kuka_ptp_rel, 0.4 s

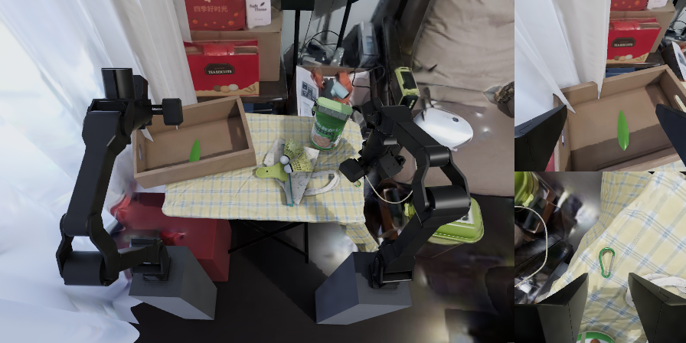R joints 6 99 71 -65 0 150, 296 -278 72, -3 -1 -100, -59 81 1, 38. L joints 1 69 73 -44 0 -1, 348 314 279, 76 1 -64, 2 -100 2, 85. Camera -185 20 887, 50 2 -87, 3 -100 -1

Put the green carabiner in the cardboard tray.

R: PTP_REL {A1 0.23, A2 -0.48, A3 -5.18, A4 6.11, A5 0.34, A6 0.74}
R: GRIP(38.2)
